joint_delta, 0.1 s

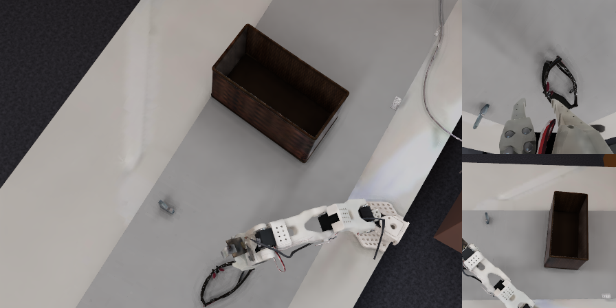R joints -49 37 -54 85 -92, 205 227 84, 24 27 -93, -70 71 2, 32. Camera 107 391 1437, 15 -24 -96, -85 -53 0

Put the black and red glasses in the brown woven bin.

R494523504474501501
